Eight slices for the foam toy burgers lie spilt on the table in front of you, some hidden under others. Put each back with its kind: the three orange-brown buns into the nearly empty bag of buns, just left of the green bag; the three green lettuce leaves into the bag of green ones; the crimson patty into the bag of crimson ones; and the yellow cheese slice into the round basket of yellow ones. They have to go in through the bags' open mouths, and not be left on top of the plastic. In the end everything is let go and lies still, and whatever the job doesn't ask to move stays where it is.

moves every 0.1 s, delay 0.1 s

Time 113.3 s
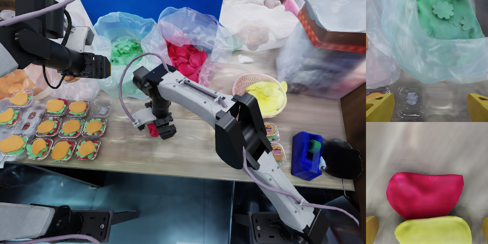C563 R478641318485599492453500588093 L432594343503582558600500494067

R506506505501502498491
R506506504500502498491
R507506502500502497491
R507506502500502497491
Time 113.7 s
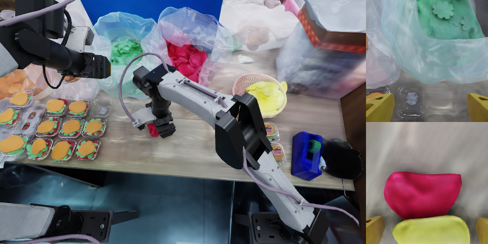C563 R478641318485599493453500588080 L432594343503582558600500494067

R507506502499502497491
R506506502499502498491
R505506503500502498491
R505506502500502498491
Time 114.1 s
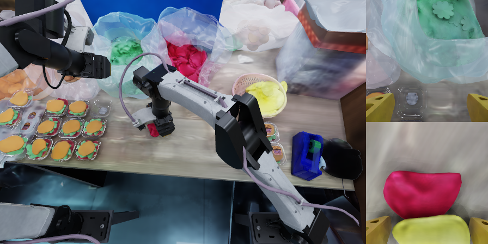C563 R478641318485599493454500589068 L432594343503582558600500494067

R505506502499501498491
R506506501499501498491
R504506502500501498491
R505506502500501498491
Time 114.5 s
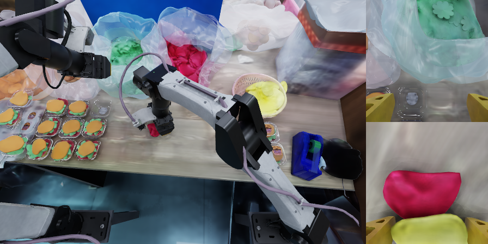C563 R478641319485599493454500589061 L432594343503582558600500494067

R505506502499501498495
R505506501499501498495
R504493503500501499495
R503481503501501499506
